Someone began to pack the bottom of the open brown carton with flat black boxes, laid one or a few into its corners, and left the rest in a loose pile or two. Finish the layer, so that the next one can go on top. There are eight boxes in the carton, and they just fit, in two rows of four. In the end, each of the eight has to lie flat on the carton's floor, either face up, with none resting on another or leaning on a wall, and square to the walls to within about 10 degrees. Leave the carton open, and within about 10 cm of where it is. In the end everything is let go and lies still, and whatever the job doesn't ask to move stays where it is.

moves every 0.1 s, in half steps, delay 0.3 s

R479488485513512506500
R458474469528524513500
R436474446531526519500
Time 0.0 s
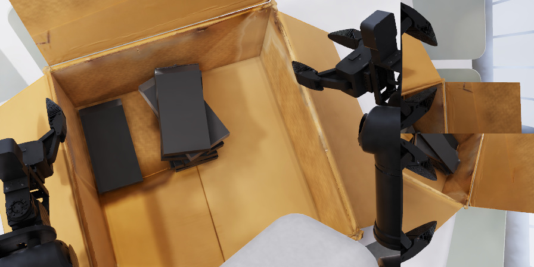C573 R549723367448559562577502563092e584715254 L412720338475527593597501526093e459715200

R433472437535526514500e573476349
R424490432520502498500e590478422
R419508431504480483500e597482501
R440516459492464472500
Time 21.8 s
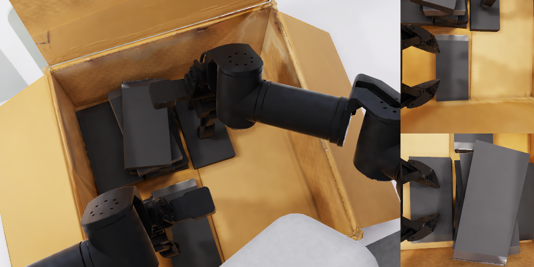C573 R494780345481598494470500596060e569685305 L483767281520598506530500404060e416681231

R546504450495500496500
R542506454
R540506453
R548504446498500496500
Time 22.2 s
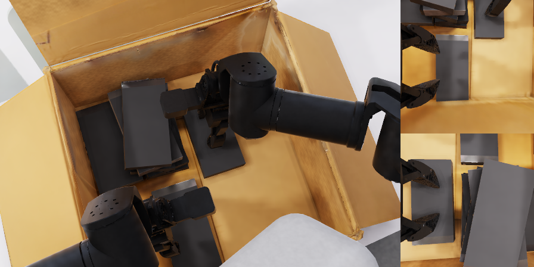C573 R501779339483598493471502596060e578687304 L483767281520598506530500404060e416681231

R542506454
R539506454498498496500
R548506446497500495500
R543508453
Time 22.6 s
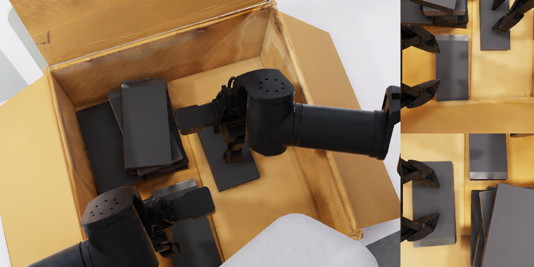C573 R510779330485599492471503596060e587688302 L483767281520598506530500404060e416681231

R543506453497498497500
R552504445497500495500
R546506452497500495500
R542504451
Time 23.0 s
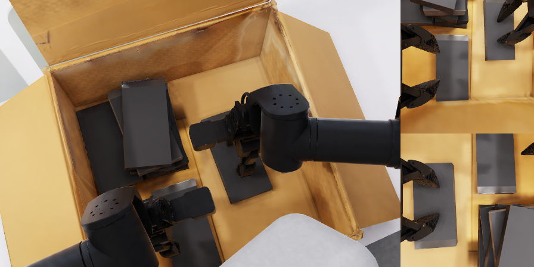C573 R517780322487599492470504595060e595688300 L483767281520598506530500404060e416681231

R550504445497500495500
R543506453497500495500
R543506453
R552504445497500495500
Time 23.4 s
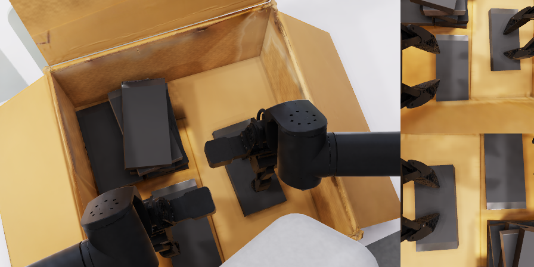C573 R526779314489599492471505595060e603688297 L483767281520598506530500404060e416681231

R544506451497500495500
R543506450497498495500e531504473
R552504442497500495500
R540504453495500496500
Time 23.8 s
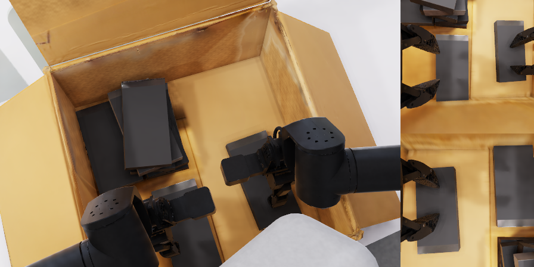C573 R535779306492599492471506595060e610687293 L483767281520598506530500404060e416681231

R532504462
R534502463495500496500
R516486475497502497500
R498468490500502500500
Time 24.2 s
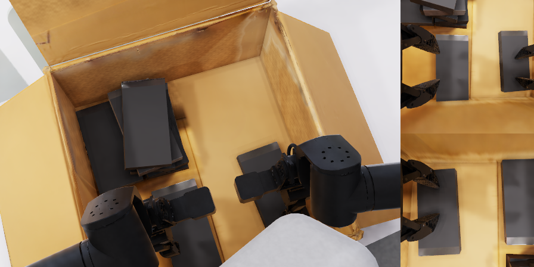C573 R542780298494599491470506595060e615687289 L483767281520598506530500404060e416681231

R472450505503498508500
R456442518508498512500
R455446519508500512500
R454452516508500512500
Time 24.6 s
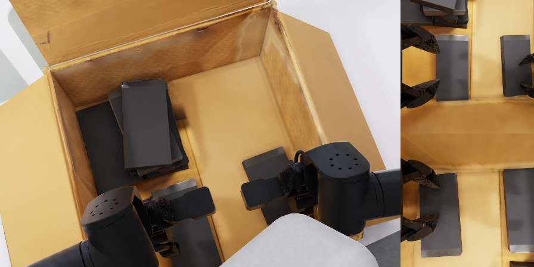C573 R544776294495599491471507595060e617686288 L483767281520598506530500404060e416681231

R472472511505500507500
R486492504
R496504502e501506493
R497504500
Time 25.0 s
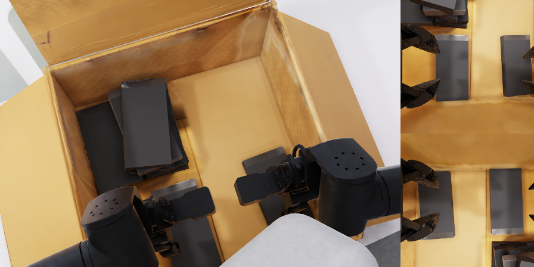C573 R537766297488599496471501596060e616685290 L483767281520598506530500404060e416681231

R500500500
R500500500
hold
hold
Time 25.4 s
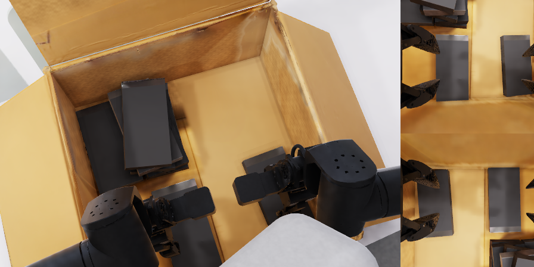C573 R537766298487599496471500596060e616686290 L483767281520598506530500404060e416681231

hold
hold
hold
hold
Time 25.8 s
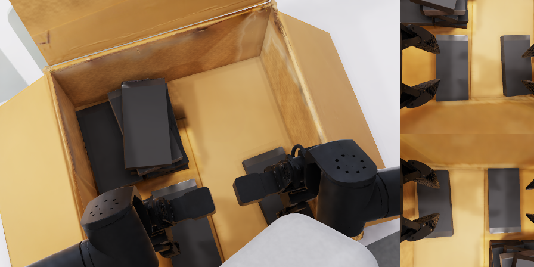C573 R537766297487599496471500596060e616686290 L483767281520598506530500404060e416681231

hold
R499496538501500498505
R498490577501500496505
R495484620504502493511 L532514512500500500511
R491482637505502494509 L566528522500500500511
R483486643504502495514 L590536524500500500522
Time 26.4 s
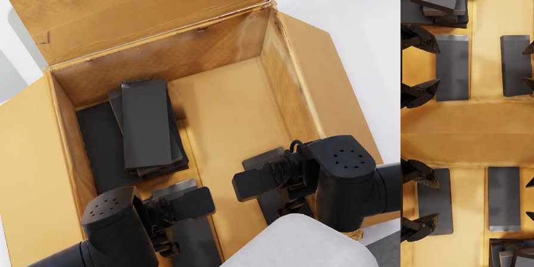C573 R536766302488599495470501595062e615684291 L483767281520598506530500404060e417682231

R477492641501502496511 L593538527500500500517
R470496637503502497514 L587542524501502498518
R465498633503502497510 L574546521500500500511
R470498606501502498511e434502525 L556554511497500500506
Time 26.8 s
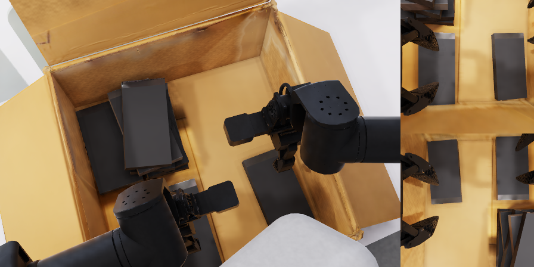C573 R534764328492600497470500595075e608679300 L495772286519598506530500405077e427688237

R476498584501502498507e443502517 L545554509
R488500542 L498538496
R495496515 L466518484500500503500e474490494
L442506482499498504500e457480492
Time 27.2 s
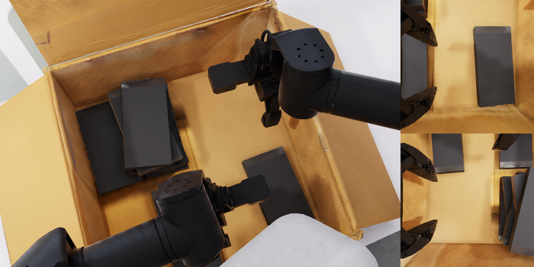C573 R528764352493600498470500596089e597678306 L509782291520598506529500404091e439693242

L435500487499500504500
L426500485500500506500
L422500478499500507500
L422500478498500506500
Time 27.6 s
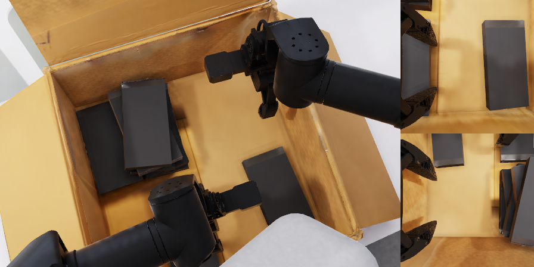C573 R527764356493600498471500596091e593678307 L503785288519598506530500405092e436692241

L422500481498500506500
L423500482499500507500
L429500482499500507500
L460474495
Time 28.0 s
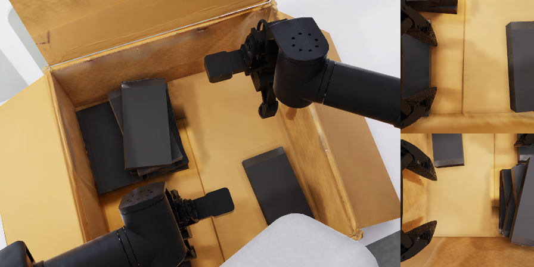C573 R527764356493600498471500596091e593678307 L488786284515599505530500405092e426688237

L489448509
L484420528
L459406536
L436406556502500504500
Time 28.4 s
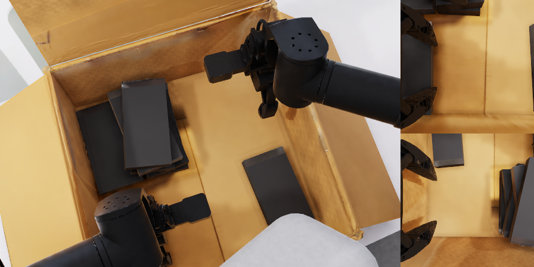C573 R527764356493600498471500596091e593678308 L477783281511599503530500405092e419682234

L433412566
L433444590
L432474605502498504500
L435490613500498506500
